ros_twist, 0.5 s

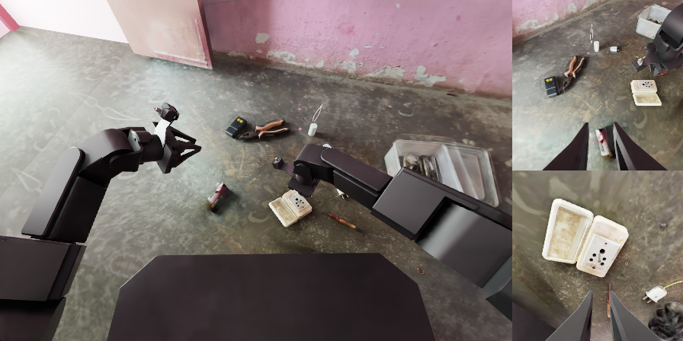R 508 -122 114, -5 -8 -100, 83 -55 0, 17. L 544 174 312, 47 -67 -57, -82 -57 -1, 24. Base. Camera 216 22 762, 49 0 -87, -1 -100 -1

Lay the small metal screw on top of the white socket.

finished: true
